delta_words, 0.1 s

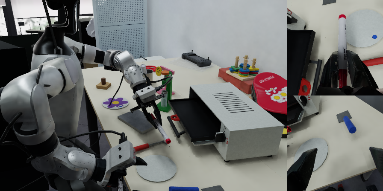R 2 444 486, 88 43 22, 10 29 -95, 82. L 42 418 695, 41 72 -55, -91 29 -30, 13. Camera 510, 0 42 91, 100 0 0

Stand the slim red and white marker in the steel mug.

R left 16 down 2 away 6 tipaway 7 cw 4 tipleft 2 open 1 L left 4 up 29 away 30 tipaway 6 ccw 2 tipright 3 close 6
